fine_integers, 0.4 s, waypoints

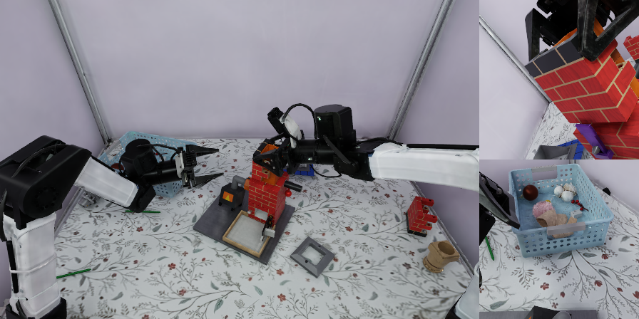R 373 -37 241, 44 83 -34, 88 -47 0, 74. L 366 89 208, 19 -98 7, -76 -20 -62, 61. Camera -184 17 678, 77 1 -64, 1 -100 -1
37302,-3714,24058,-18616,-11260,-13144,7380,36597,8850,20849,9618,-15802,18691,6134

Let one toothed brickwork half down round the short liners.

37470,-3632,22681,-18946,-11224,-12826,6114,36582,8848,20867,9621,-15796,18689,6226
